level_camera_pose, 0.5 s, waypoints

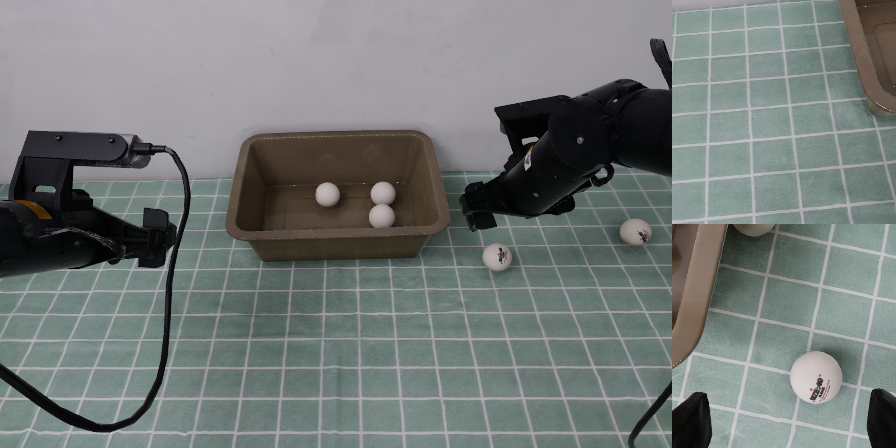R 195 425 420, -6 90 43, 98 -4 21, 65. L -237 366 344, 8 71 70, 99 -1 -11, 99. Camera 557, -2 72 69, 100 3 0
R549606355494590543598496521065 L441591336508571570599499489099

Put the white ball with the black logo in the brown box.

R556619353490590543597500523066 L441591336508571570599499489100
